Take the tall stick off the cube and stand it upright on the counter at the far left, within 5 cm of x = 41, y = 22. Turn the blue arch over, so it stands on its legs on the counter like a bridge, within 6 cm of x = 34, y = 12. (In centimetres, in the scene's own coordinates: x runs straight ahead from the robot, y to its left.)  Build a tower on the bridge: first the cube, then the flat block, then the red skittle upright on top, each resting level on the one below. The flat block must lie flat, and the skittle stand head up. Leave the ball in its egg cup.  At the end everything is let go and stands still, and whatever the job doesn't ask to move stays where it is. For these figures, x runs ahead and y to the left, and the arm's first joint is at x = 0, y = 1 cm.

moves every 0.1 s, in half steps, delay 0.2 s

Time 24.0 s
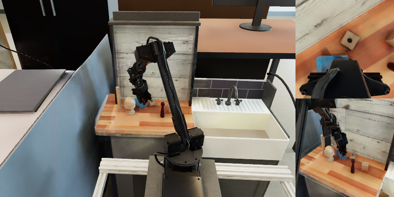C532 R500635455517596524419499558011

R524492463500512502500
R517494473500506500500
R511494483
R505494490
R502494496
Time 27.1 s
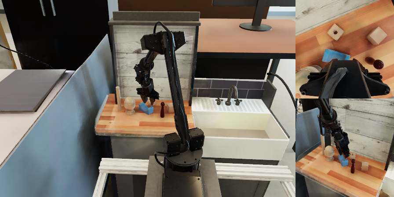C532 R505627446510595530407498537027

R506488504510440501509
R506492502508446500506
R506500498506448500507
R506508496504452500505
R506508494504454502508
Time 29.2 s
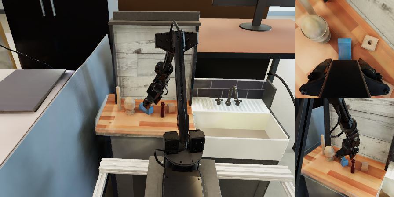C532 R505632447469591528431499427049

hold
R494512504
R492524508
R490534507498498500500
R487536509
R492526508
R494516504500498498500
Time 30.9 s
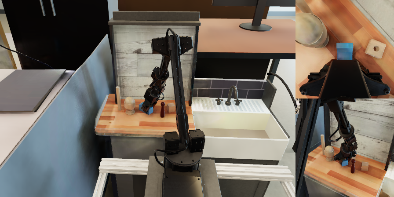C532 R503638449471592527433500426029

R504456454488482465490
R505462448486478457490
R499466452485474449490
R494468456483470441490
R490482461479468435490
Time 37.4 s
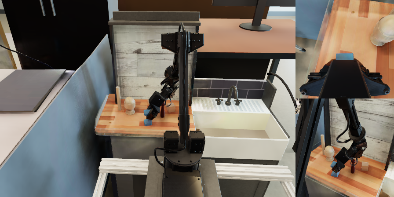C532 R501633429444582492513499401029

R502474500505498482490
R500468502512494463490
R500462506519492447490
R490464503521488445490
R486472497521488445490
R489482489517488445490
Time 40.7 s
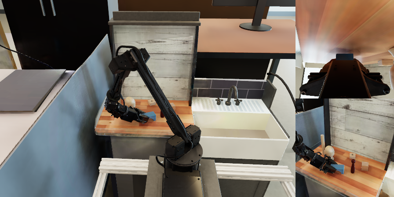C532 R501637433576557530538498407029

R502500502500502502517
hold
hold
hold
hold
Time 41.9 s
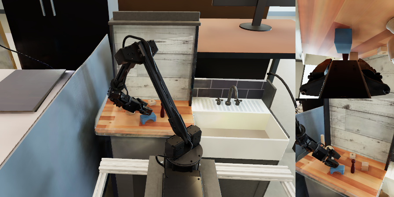C532 R504626435573563528538497408049

R545450556491508550500
R551486561485510557500
R559512563481510563500
R569538550483512561500
R574564534481512559500
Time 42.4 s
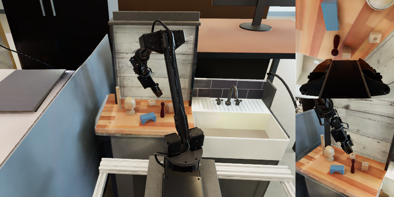C532 R514615449532594510535498406049

R563568513484508539500
R550560505493508520500
R524546497497504510500
R506536494498500502500
R498520494
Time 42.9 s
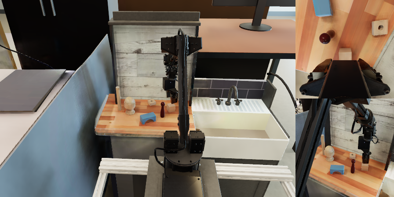C532 R527630452501600498529498404049

R496508498
R496504498
R496504498
R496504498
R496504496
R498502496
hold
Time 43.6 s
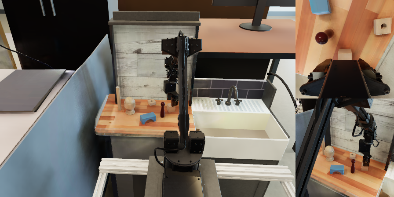C532 R527632453501600499529498404049

hold
hold
R500512500
R500524500
R500532498
R498536496
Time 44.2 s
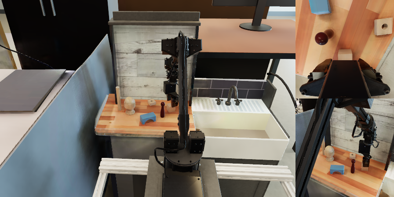C532 R527634452501600499529499404049

R494524502
R492512506500498502500
R492502508502498502460
R494498506502498500460
R496498506502498500465
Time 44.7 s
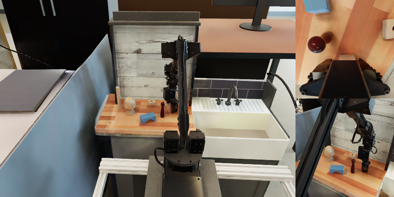C532 R527640451501600497530497405036

R496496506502500500473
R496498506502500500473
R496496506502498500473
R496476506502502500490
R494458504
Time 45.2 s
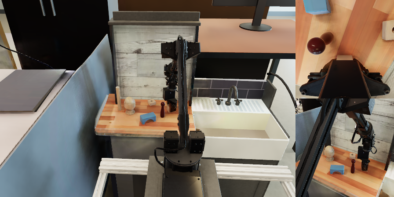C532 R526640452501600498530498405028

R476436507
R455414514500498500490
R438424503500494500490
R433444486500492500490
R426460462500492500490
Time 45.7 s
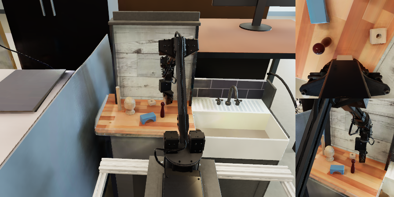C532 R521630453501600497532497405028

R423468444502492500490
R434490424500492500490
R448506417502494500490
R474520427
R491526445
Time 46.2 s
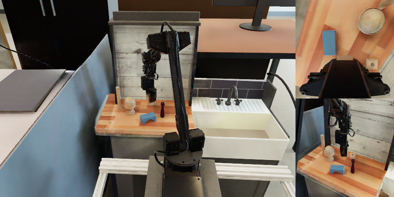C532 R503624442501600499538498408028

R500530470
R503530484496502500490
R500518492
R502508494
R502504496
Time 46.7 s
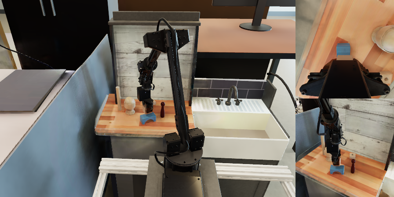C532 R501629434501600500539499408028

R500502496
R500502494
R502502494
R502502496
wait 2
R504508500
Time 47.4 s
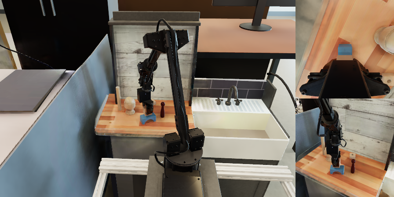C532 R501630433501600499539498408028

R506514500500504500490
R506512500
R504510498
R502504500500500500523
R504502500498500500523
R502500502500500500518
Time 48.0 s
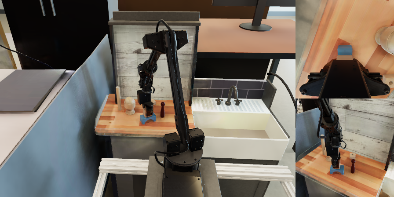C532 R501632433501600499539499408031

hold
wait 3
R502480502
R500458506
R502444506502510502500
R501430510506518504500
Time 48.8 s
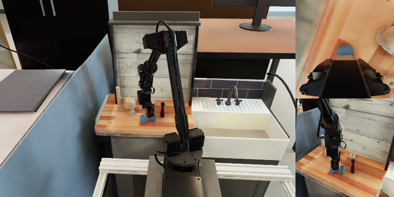C532 R501632431501600496538496408049

R505438520507540510500
R508454530507558514500
R516472545509568517500
R521482555509574519500
R523490563509574519500
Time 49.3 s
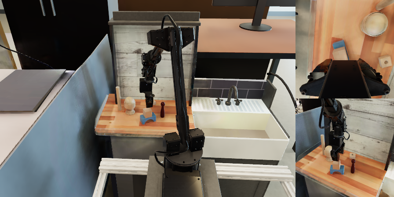C532 R503621436494600501505502400049

R520496569511576517500
R517516565509574517500
R513528565509572519500
R507542564507572518500
R505552562507570516500
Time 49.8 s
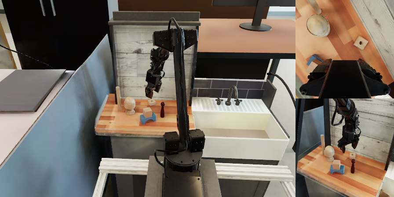C532 R508621453484597520433504425049

R497552548505548510500
R492546536504528504500
R491534526504514502500
R493526518
R491512510
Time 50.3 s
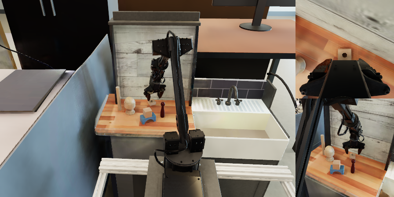C532 R509633463486594530409499459049

R492502506
R494496506
R496494506
R494494506
R496498504
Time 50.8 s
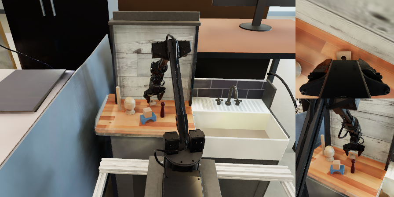C532 R509635464486594530409499460049

hold
hold
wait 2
R498508502
R498516504
R494520504
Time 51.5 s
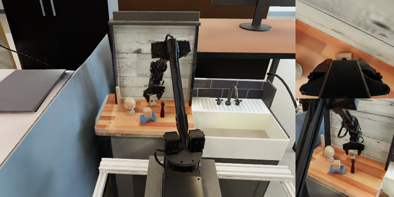C532 R508635465486594531409500459049

R494524506498498502500
R496518504
R498512500
R498504500500500502460
R498500502500500500460
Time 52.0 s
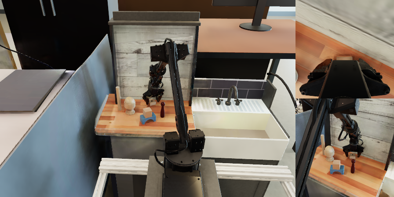C532 R507640466486594530409499459049

R498502500500500500465
R498502500500498500471
R498502498498498500471
R500502498500500500471
R501486486498500500490
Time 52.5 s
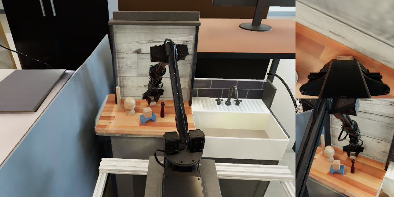C532 R507640466485594531409499460029

R501470476496500500490
R495448452
R489424435504500500490
R486416421
R485422411504502500490
R487436407
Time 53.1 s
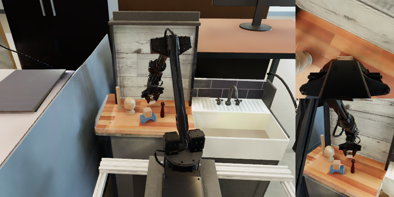C532 R506631456485595529409499459029

R487448409502502500490
R490474427
R493496448
R498518470
R501528486498498500490
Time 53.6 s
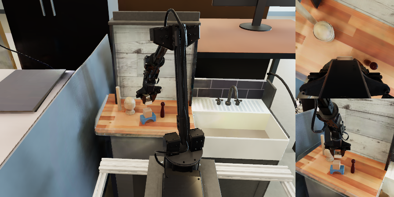C532 R503620435486594530408499461029

R502518494
R502510494
R504504494
R502502496
R502504496
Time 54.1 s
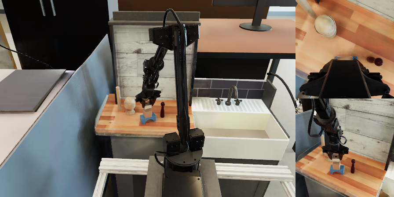C532 R502622433486594531408499461029

R502502496
R502502496
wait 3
R504508500
R508516500
R506514498
R504508498
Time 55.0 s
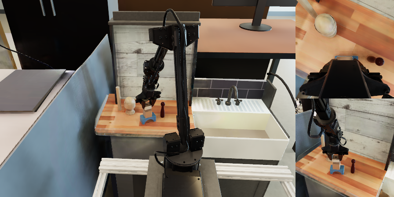C532 R502623433485594531408499460029

R504504500500504500522
R504502502500504500522
R504502500500500498517
hold
hold
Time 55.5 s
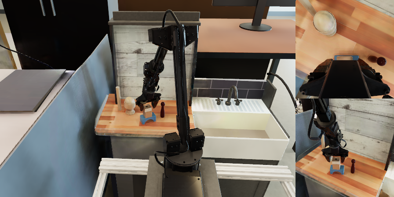C532 R502625433485594531408499460049

hold
hold
R504482494
R507464488498502500500
R516452497496500498500
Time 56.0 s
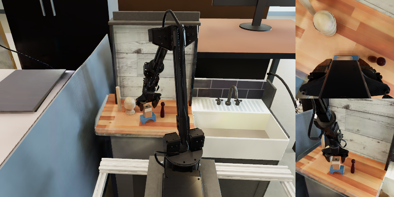C532 R503625432486594531408499460049

R524442509496498496500
R549458527490500495493
R568470542486502497493
R568496542488504497492
R554520533490504497495
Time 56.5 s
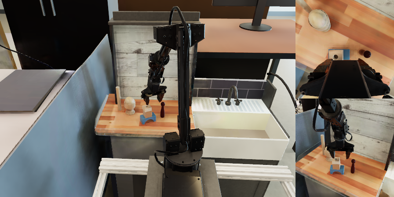C532 R512615435490597523408500460044

R525528521494502500500
R507526516
R497510510
R498500506
R498494508
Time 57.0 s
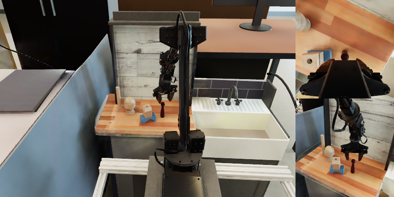C532 R519621438492598516407498462039

R498496508
R498496508
R498494508
R498496504
hold
hold
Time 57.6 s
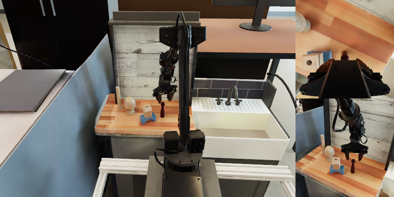C532 R519621439491598517407498462039

R496512504
R492524506502498500500
R492534504
R494536504
R494528500
R494518500
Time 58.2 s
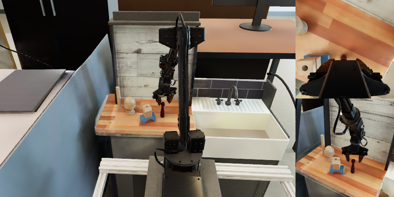C532 R519626441491598519407499462039

R494506500500498500461
R494502500500498500461
R494502500500498500476
R494502500500498500484
R494500498500498500484
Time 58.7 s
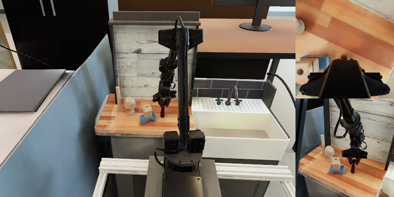C532 R519628441491598519407499462017

R494500500500498500484
R494486498
R496468496498500498490
R488440493
R480416491
R467404486
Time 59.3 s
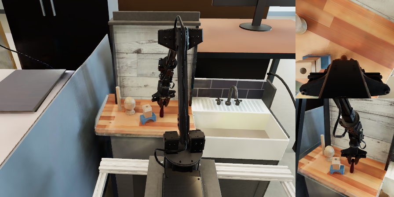C532 R518625440491598516408498462017

R455404476
R450428467
R446448461500498498490
R458478468500498498490
R467496480
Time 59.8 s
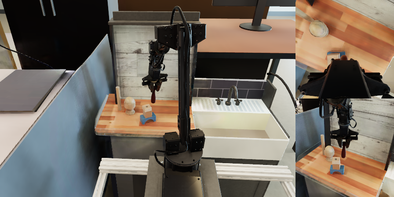C532 R506606436491598519407499463017

R487516485
R498526492
R504520492
R504510492
R504506494
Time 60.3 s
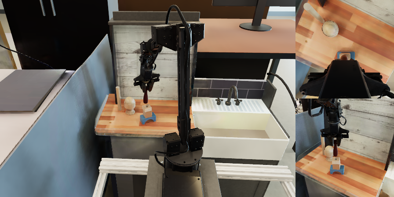C532 R502607434491598520408499461017

R504504496
R504504494
R504504494
R504504496
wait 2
R504506500
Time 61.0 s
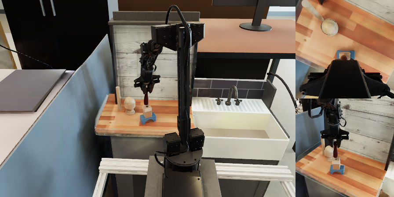C532 R502607433491598520408500461017

R508512498498498498490
R506512500498500500490
R500510500498502504490
R498506500
R502504500
R502502500500502500522
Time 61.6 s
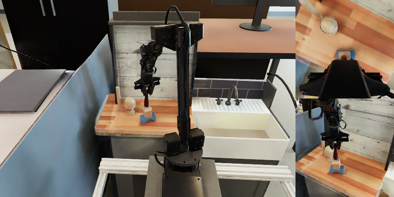C532 R502609433491598518408499461017

R502502500500502500522
R502502500500500502517
hold
hold
hold
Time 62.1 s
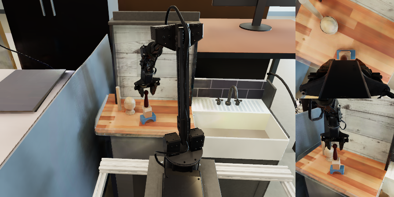C532 R502610432491598519408499461037

hold
R500486500
R500472500
R500458498
R500450494
R504436496506500500500
R508434494506498498500
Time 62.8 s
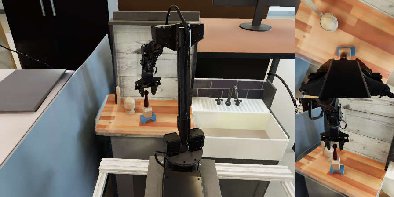C532 R503608431492598516408498462038

R506438494
R506444496
R504456498
R504466498
R504478498
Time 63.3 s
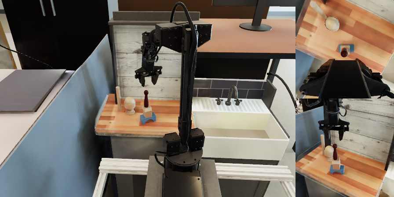C532 R503595429491598517408498462038

R502484500
R502486502
R502486502
R502486500
R502488500
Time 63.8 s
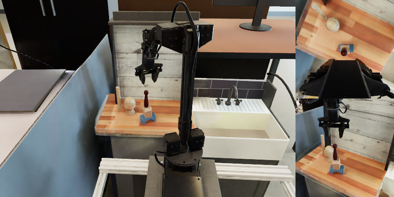C532 R504594429491598518408498462038

R502490500
R500494500
hold
hold
hold
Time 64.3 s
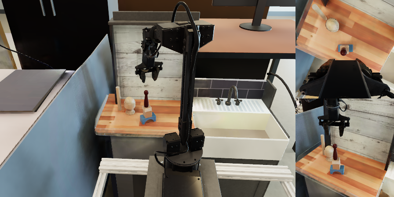C532 R504593429491598518408499461038

hold
hold
hold
hold
hold
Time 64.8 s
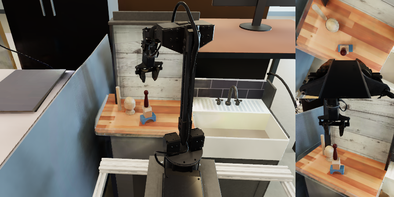C532 R504593429491598518408499461038

hold
hold
hold
hold
hold
